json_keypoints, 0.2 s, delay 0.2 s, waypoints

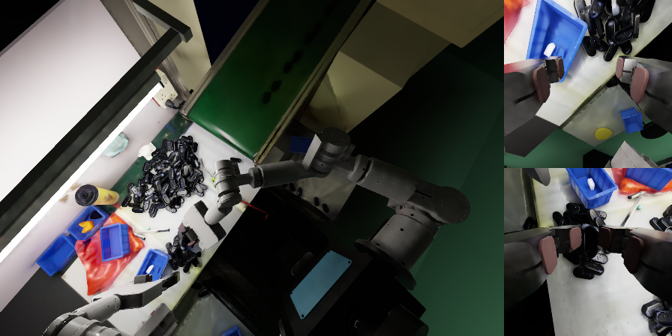R 484 294 93, 9 61 -79, 99 -13 2, 28. L 440 453 113, -8 0 -100, -63 -77 5, 102. Camera 383 5 1037, 14 -15 -98, -70 -72 1
{"right": {"points": [473.1, 221.4, 188.2, 460.3, 297.0, 92.8, 507.7, 291.0, 93.6]}, "left": {"points": [450.5, 452.4, 232.5, 401.8, 405.6, 116.1, 479.1, 499.8, 109.8]}}

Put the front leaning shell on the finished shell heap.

{"right": {"points": [453.3, 274.5, 164.0, 436.6, 361.9, 80.1, 483.8, 361.5, 83.6]}, "left": {"points": [450.6, 452.4, 232.9, 401.9, 405.6, 116.4, 479.3, 499.7, 110.2]}}
